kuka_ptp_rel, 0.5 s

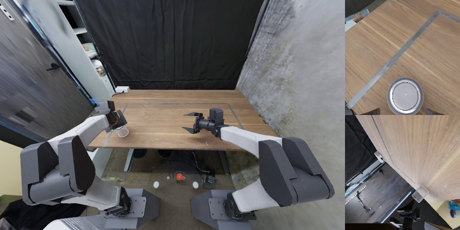R joints 8 96 52 10 -43 105, 389 -48 177, 52 76 -40, -70 10 -71, 74. L joints 16 95 68 -21 -16 -16, 390 397 112, 53 43 -73, 62 -79 -1, 74. Camera 4 15 642, 69 2 -73, 2 -100 -1

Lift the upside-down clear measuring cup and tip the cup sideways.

R: PTP_REL {A1 0.00, A2 0.00, A3 0.00, A4 0.09, A5 0.00, A6 0.00}
R: GRIP(73.3)
L: PTP_REL {A1 0.44, A2 4.28, A3 1.44, A4 2.97, A5 0.29, A6 0.34}
